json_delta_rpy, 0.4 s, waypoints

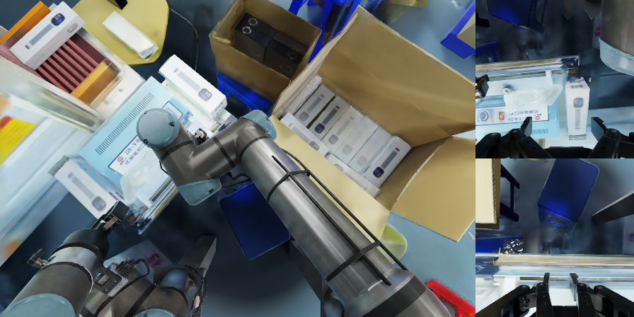R 449 235 73, 0 0 -100, -80 60 0, 34. L 258 393 250, 30 32 -90, -73 68 0, 88. Camera 343 73 780, 14 3 -99, 5 -100 -2

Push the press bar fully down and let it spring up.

{"right": {"position": {"x": -0.8, "y": 0.2, "z": 3.1}, "rotation": {"roll": -0.2, "pitch": 0.3, "yaw": -0.1}}, "left": {"position": {"x": 0.1, "y": 0.2, "z": -0.2}}}
